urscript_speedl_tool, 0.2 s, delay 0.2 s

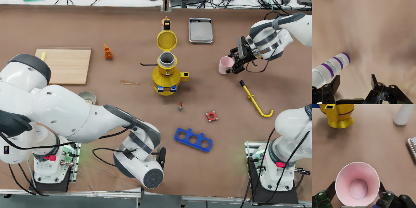R 386 1106 780, -65 76 5, 3 -3 100, 84. L -102 1077 286, -24 84 49, -15 46 -87, 67. Camera 1158, -1 90 44, 100 1 0

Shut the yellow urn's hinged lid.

speedl(in_tool([0.044, 0.005, -0.185, 0.17, 0.04, 0.21]), a=5) # right
rq_move(0) # right
speedl(in_tool([0.000, 0.000, 0.000, 0.00, 0.00, 0.00]), a=5) # left
rq_move(52) # left
